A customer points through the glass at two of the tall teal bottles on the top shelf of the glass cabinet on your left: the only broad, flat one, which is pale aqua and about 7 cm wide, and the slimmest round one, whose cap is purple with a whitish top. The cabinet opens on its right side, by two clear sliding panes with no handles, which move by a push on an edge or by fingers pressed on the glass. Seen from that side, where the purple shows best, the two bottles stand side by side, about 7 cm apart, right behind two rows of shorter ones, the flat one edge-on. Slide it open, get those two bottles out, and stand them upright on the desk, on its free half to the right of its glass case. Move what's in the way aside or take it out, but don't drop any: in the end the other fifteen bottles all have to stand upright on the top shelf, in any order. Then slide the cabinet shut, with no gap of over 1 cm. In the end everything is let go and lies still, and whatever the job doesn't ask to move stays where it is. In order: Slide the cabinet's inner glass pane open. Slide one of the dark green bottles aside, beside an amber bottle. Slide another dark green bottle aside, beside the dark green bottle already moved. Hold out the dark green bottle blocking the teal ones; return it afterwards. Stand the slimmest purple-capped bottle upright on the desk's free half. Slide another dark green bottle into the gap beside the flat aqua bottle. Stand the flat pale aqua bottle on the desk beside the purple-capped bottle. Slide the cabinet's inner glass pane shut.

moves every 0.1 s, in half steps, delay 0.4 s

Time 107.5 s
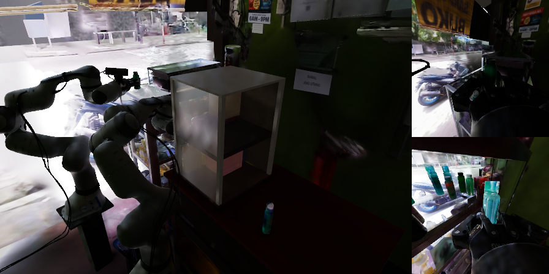C528 R476658605523532592597498476035e415607452 L402592610526500597597500474037e277613505

R443466363515490494490
R445454370514480496490
R443452373514474496490e449532335
R432448377511468496490e470532328
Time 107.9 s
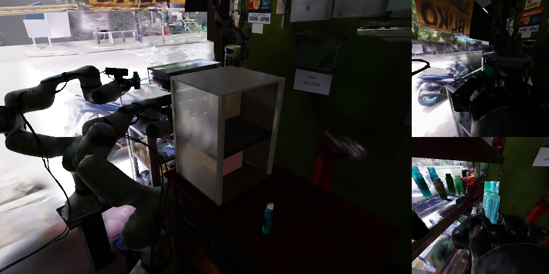C528 R472654588539527588592495460035e400615443 L402592610526500597597500474037e277613505

R427448376508466496490
R423448381503462500490
R427440386499458502490
R424442389494454501490
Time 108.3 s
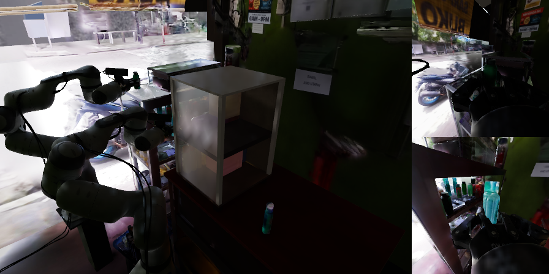C528 R459644563527517595596495474035e389618411 L402592610526500597597500474037e278613504

R422442390492452501490e637464340
R422436390488450498490
R427434389487450497490
R437432386484450495490
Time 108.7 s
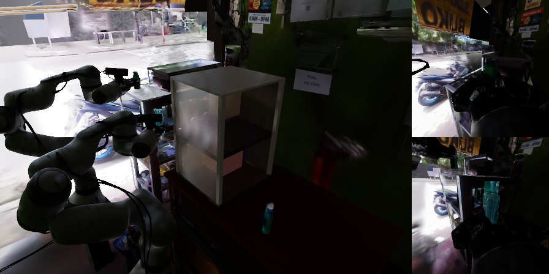C528 R441630537495514599600495505035e401617372 L402592610526500597597500474037e278613504

R444432384482450494490e624542417
R466430379482454491490e582554438
R479426371480456489490
R509432372483468489490
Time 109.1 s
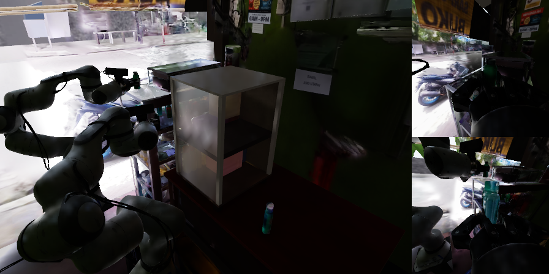C528 R426617517465520591593495537035e426615348 L402592610526500597597500474037e278613504

R530440378485478490490
R556448381488490493490
R568456378488494493490
R583466385492500494490 L513496490
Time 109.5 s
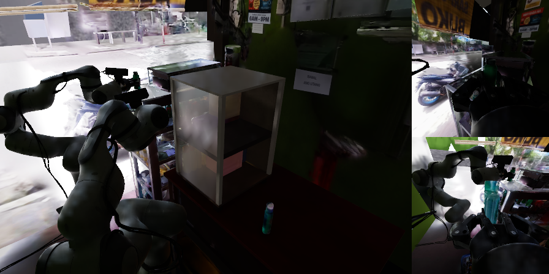C528 R419601492440532573576495565035e443625335 L402592610526500597597500474037e278613504

R590472390492504497490e479532494 L523492480
R598482396496510499490e464532497 L548484459501498498490e528464497
R599488397497512500490 L562480447e537454499
R602496400499514502490 L582476432502498497490
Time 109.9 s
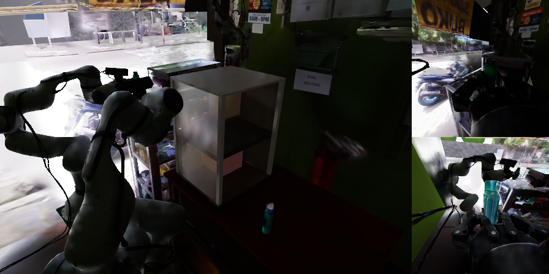C528 R430589467437540566571497570035e445634331 L402592610526500597597500474037e278612504

R605500400500512503490e471510505 L589476430
R608506402503514505490e459500511 L593484428501496498490
R609512405505518504490 L595490432
R606522411506520505490 L597508439501494498490
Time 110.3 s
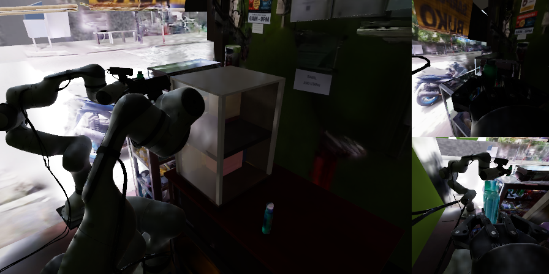C528 R451584445442541571577498564035e440641331 L413588601526499597597500474037e284605503

R608524412508514506490e474482513 L596520443501492498490e603440492
R614532411509514507490e475470516 L589546458501488498490e611446491
R614536414508520506490 L588562470500488500490
R608540422512522504490 L574582490499486502490
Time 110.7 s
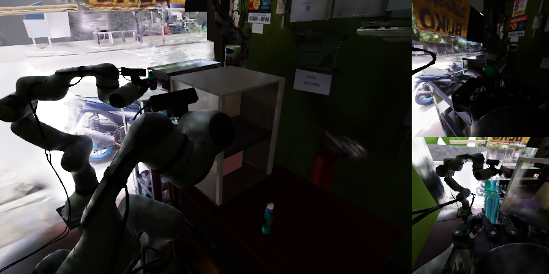C528 R474585424451536579585499553035e433643332 L433586586524498597597499476037e299592505

R611544424515516507490e505478504 L565588498500484503490
R619550431515516507490e515468504 L553596511500482503490
R618552435512520504490 L549600518498480503490
R613556444510522503490 L538598533498476503490
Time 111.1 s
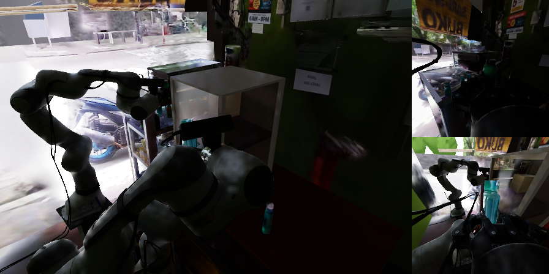C528 R497591405461527588592500540035e430640334 L452598578518498598598499482037e322582505

R618564448515522504490e530498491 L531596538500472503490
R622570462514520501490e535494492 L520596552502468501490
R620572470510522500490 L514592560500464500490
R616582485508524499490 L498576577501460498490
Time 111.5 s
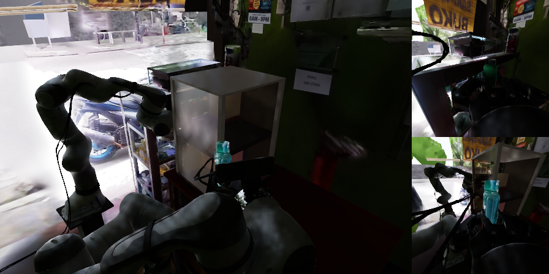C528 R522601390475516595597500526035e432637334 L463620581505500600600502495037e348579509

R615588494508522499490 L485564587502460497490
R603600505508522499490 L470542593502464497490
R595606512506520499490e526510493 L464524591502468497490
R570610517504518498490e515506497 L463508575501480498490
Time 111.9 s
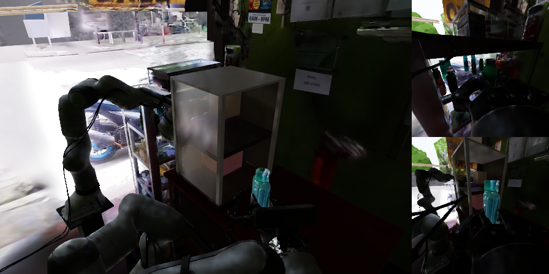C528 R547616381492506599600501508035e439638331 L467641593481501598598503519037e374584517

R549608518501514498490 L469508562500492500490
R524582514498508499490 L472506554
R508566512 L468502559
R499538507 L474504549
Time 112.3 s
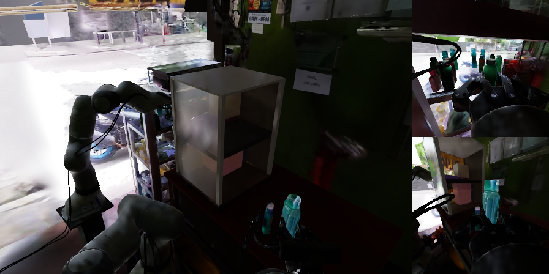C528 R571641381509500600600501491035e445643329 L459652614456501590590500544037e388592526

R501526506 L481502536
R499518504e502492501 L493500512
R498518506e502490501 L496504505
R499510507
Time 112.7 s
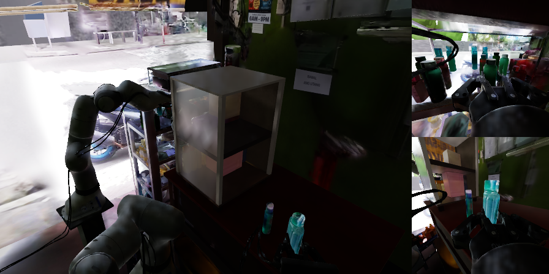C528 R574655383513500599599501487035e446645328 L453654626455501589589501545037e388593529

R499506507
R499504507
R499504507
R499504507
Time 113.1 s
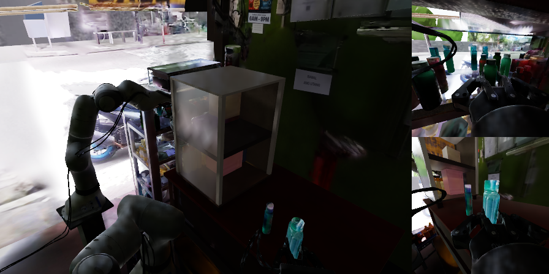C528 R574658382514500599599501486035e446645328 L453654628456501590590500544037e387593530

R499504507
R499504507
R498504506
R499504504
R498504503
R498504503
R498502503500500500516 L498502499502500501514
R498500503500500500516 L498502499502500501510
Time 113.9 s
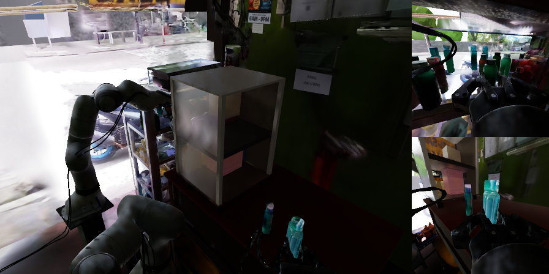C528 R574658383513500599599500487035e447645328 L453655628456501590590500544037e387593530

R496498489500500500516 L504502485500500500510
R494496472500500500511 L512500472
R489488446500500500537 L520492455
R488482432500500500536 L520488449503498502500
R487472429500500500534 L533486452498502499460
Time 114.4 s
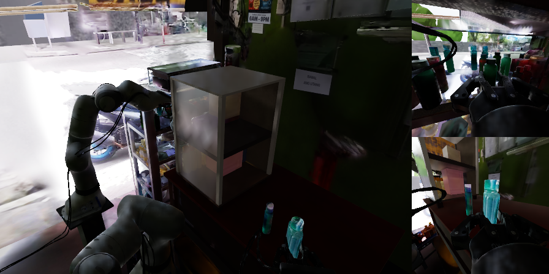C528 R574658383513500599599501487045e447645328 L453655627456500590590501544045e388593530

R488464434500498500524 L546484455494506498460
R492466453500498500515e512484502 L569476471485514493460
R495472465500498500505e512484502 L584476487479518491465
R498484486 L592474522476518491475
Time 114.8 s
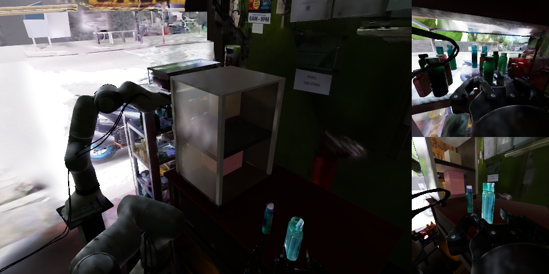C528 R572655370515500599599500485072e446645328 L458655618456501590590500544045e389593528

R498492496 L592474545479516494485
L594482564485510496495
R497496500 L592484568490504500500
R498496499 L567486566
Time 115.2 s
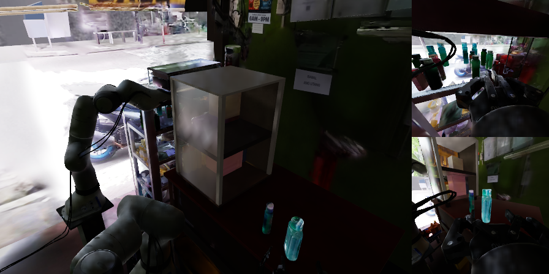C528 R571651362514500599599501486087e448643329 L473651614467514593594499534011e390594527

R498496499 L546488564
R497496500 L516488554
R497496500 L505488542
R497496500 L496492518
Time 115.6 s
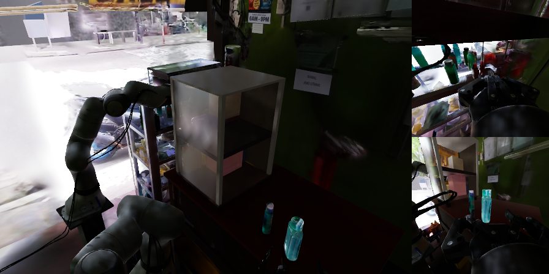C528 R571650362514500599599501486087e448643329 L493648629473525593596500528000e397602533

R497496500 L500492503
R497496500 L501492496
R497496500 L500492497
L498494499
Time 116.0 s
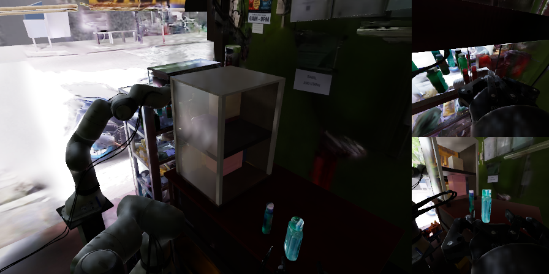C528 R571650362514500599599501486087e448643329 L494648638473525593596500528000e401607537

L498494499
L498494499
L498494499
L498494499
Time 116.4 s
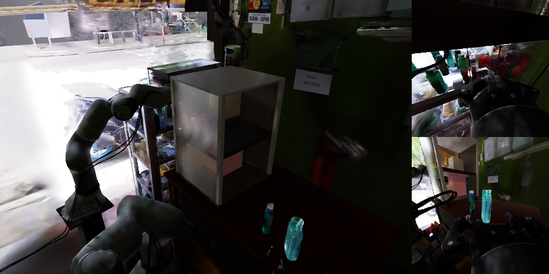C528 R571650362514500599599500486087e448643329 L494648637473525593596500528000e401607537

L500494497
L500496497
hold
hold
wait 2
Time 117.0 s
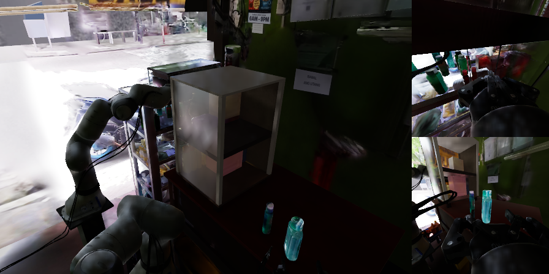C528 R571650362513500599599500487087e448643329 L494647637473524593596500528000e401607537

hold
L499498502
L495500506
L491500511
L489500514
L486500517
L481500524
L471500518
L463500511501494498500
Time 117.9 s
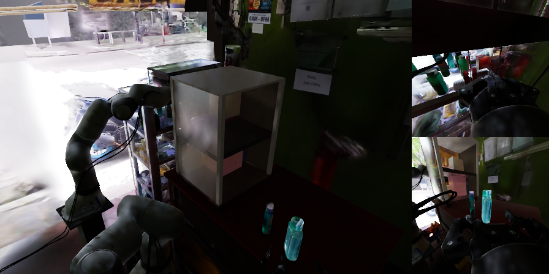C528 R571650362513500599599500487087e448643329 L494647638473524593596501528000e401606537

L447500499500492500500
L437500489502490501500
L431500481502490501500
L431500478502488501500
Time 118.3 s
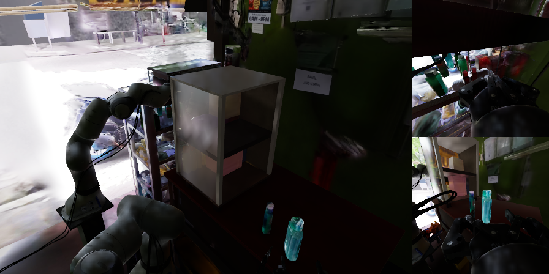C528 R571650362513500599599500487087e448643329 L493647638475525594597500526000e399604536

L431500478500490500500
L432500479500490500500
L432500479502492501500
L433500478500490503500
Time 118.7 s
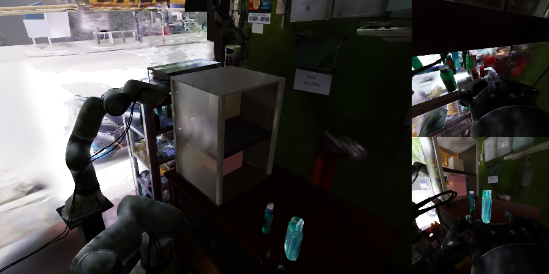C528 R571650362513500599599500487087e448643329 L485647630472524593596500529000e393598533

L435500479502490501500
L433500478500490500500
L435500476502490501500
L435500476500490500500
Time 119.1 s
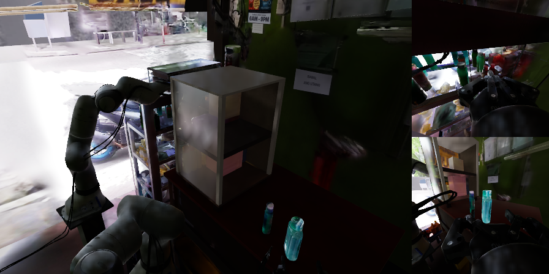C528 R571650362513500599599500487087e448643329 L477647624470524592595500531000e388593529

L435500476502490501500
L436500478500492500500
L435500476502492501500
L435500476499492502500
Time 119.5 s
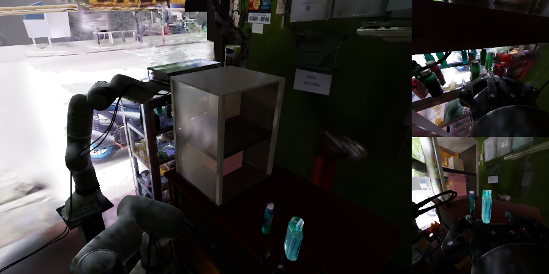C528 R571650362513500599599500487087e448643329 L468647616467524591594500534000e382588526

L435500476502490501500
L435500476502490501500
L435500476502490501500
L435500476500492500500
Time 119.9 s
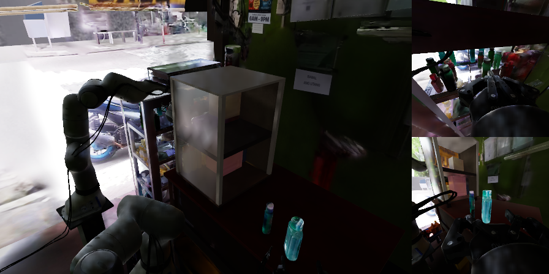C528 R571650362513500599599500487087e448643329 L458647608465524590593500536000e374584521

L436500478500492500500
L441500481502492501500
L453500491502490501500
L461498495502492501500
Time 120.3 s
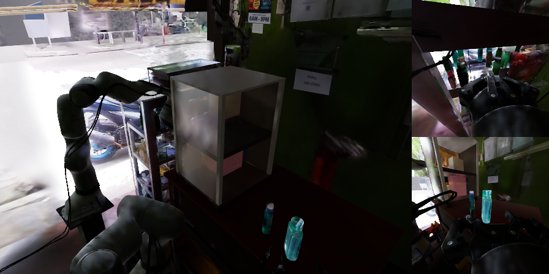C528 R571650362513500599599500487087e448643329 L450647601462524589592500539000e369582518

L464498497500494503500
L462500496500494503500
L464498497500492500500
L470498502500494500500
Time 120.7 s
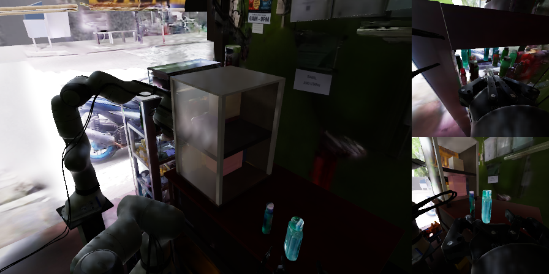C528 R571650362513500599599500487087e448643329 L443647595460524588591499541000e363580515

L473498505
L472498503
L470498502502494501500
L471498505502492501500
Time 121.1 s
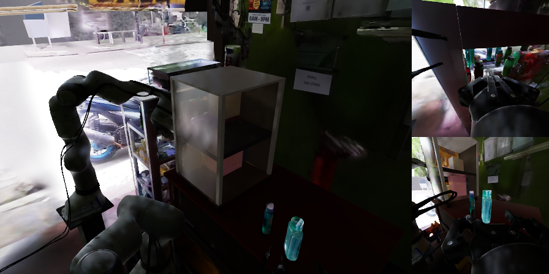C528 R571650362513500599599500487087e448643329 L439647592459525588591500542000e360580514

L475498509502494501500
L477500510502494501500
L477500510502494501500
L479500511502494501500
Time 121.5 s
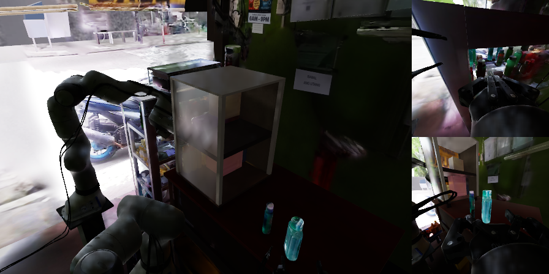C528 R571650362513500599599500487087e448643329 L438647591459525588591500542000e358579513

L500500500500500500500
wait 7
L511500489
L523500477
L541500458500500500540
L549500447500498500540
L544500454500498500540
L534500466500498500540
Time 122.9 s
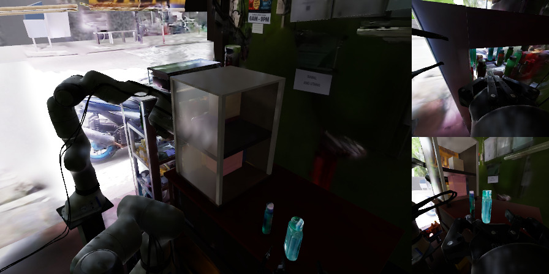C528 R571650362513500599599500487087e448643329 L438646589460525588591499542000e359580513

L517500485498500499540
L506500492500500497540
L501500498501500498540
L501502498500500500539
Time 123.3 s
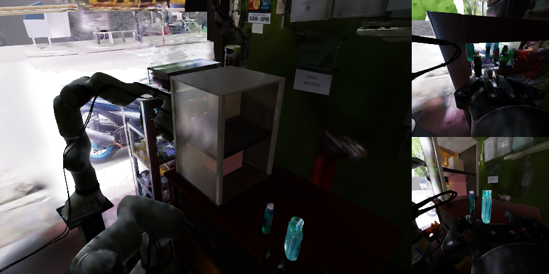C528 R571650362513500599599500487087e448643329 L447646581459524588591500542026e366581514

L502502497500500500530
L504500498500500500521
L504500498500500500512
hold
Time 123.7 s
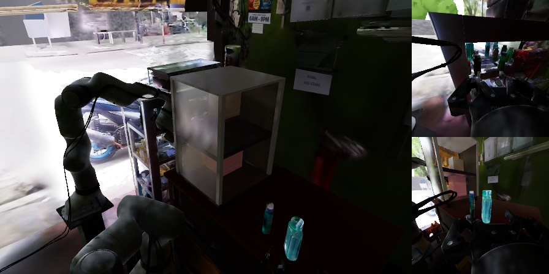C528 R571650362513500599599500487087e448643329 L448646580459525588591499542062e367582514

hold
hold
hold
hold
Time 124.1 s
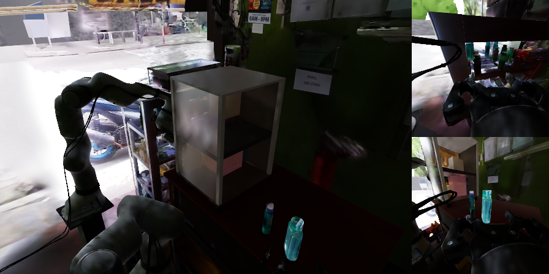C528 R571650362513500599599500487087e448643329 L448647580459525588591500542088e367582514

hold
hold
hold
hold
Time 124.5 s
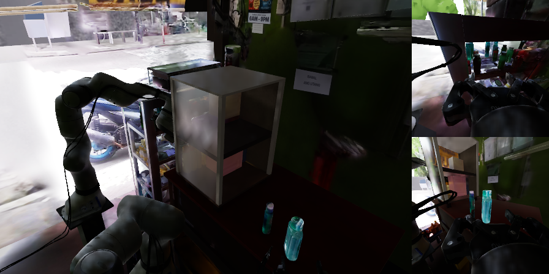C528 R571650362513500599599500487087e448643329 L448647579459525588591500542088e368582514

hold
hold
hold
hold
